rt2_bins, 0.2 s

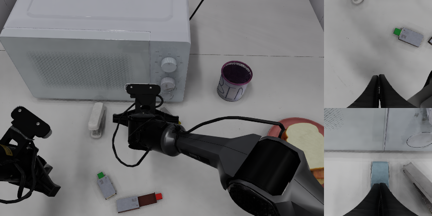R 425 36 54, 66 0 -75, -1 -100 -1, 0. L 222 235 156, 29 -19 -94, -56 -83 0, 0. Camera 5 6 708, 56 -1 -83, 1 -100 2

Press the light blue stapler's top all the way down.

0 128 128 125 128 128 128 255 128 128 128 128 128 128 255
